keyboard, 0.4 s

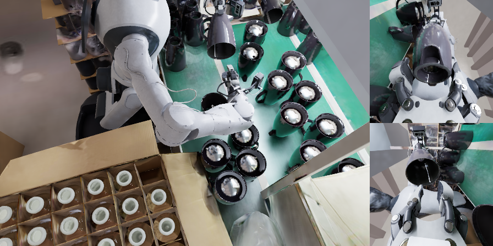R 197 823 678, -10 7 99, 4 100 -7, 35. L 171 782 925, 1 14 -99, -5 -99 -14, 91. Camera 1147, 0 89 45, 100 0 0

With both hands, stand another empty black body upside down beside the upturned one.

R> r2 w16 i2 e1 j1 L> d5 r9 s7 k4 q2 j1 x40
